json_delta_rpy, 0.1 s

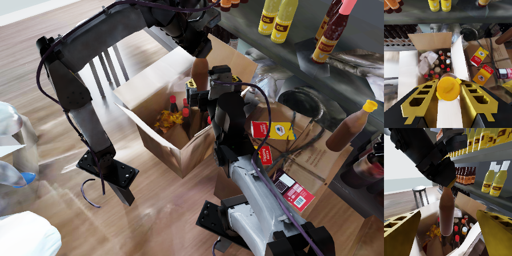R 264 -31 635, 82 57 3, 57 -82 1, 93. L 353 35 662, 59 -26 -77, -43 -90 -3, 29. Camera -202 -189 1094, 53 24 -82, 42 -91 0

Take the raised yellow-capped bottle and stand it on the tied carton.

{"right": {"rotation": {"roll": 0.0, "pitch": -0.2, "yaw": 0.0}, "grip": 1.00}, "left": {"position": {"x": -1.7, "y": -1.5, "z": 4.4}, "rotation": {"roll": 0.0, "pitch": 0.1, "yaw": -0.7}, "grip": 0.00}}
